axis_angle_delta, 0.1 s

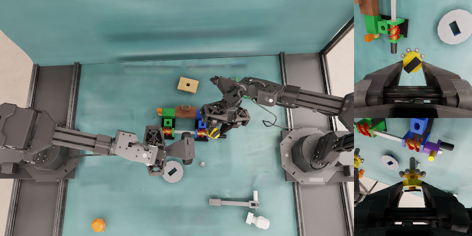R 58 -117 150, -40 31 -86, 2 -94 -35, 34. L 6 77 129, 26 2 -97, -96 -8 -26, 34. Camera -159 -6 1039, 28 2 -96, 1 -100 -1

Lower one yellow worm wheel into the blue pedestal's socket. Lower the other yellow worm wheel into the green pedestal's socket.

right position: 3.0 1.7 0.0; rotation: -0.22 0.53 -0.82 29.5; gripper: 1.2
left position: 6.1 -2.4 2.9; rotation: -0.46 0.19 0.87 25.9; gripper: 1.2
